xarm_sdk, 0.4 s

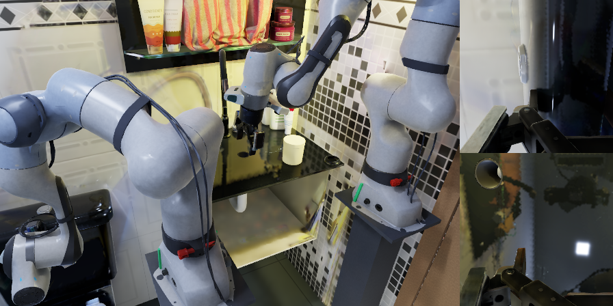R 304 2 297, 17 4 -98, -98 -2 -17, 88. L 481 690 36, 98 0 -20, -20 0 -98, 63. Camera -545 455 836, 78 -37 -51, -42 -91 0
right.set_servo_cartesian([303.7, 1.5, 296.5, -170.0, 1.9, -88.4])
right.set_gripper_position(850)
left.set_servo_cartesian([481.5, 690.2, 35.9, -101.4, 0.0, -90.0])
left.set_gripper_position(604)

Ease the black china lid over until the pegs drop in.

right.set_servo_cartesian([303.9, 1.8, 296.5, -170.0, 1.9, -88.4])
left.set_servo_cartesian([488.1, 696.0, 81.0, -103.4, -0.2, -87.0])
left.set_gripper_position(210)
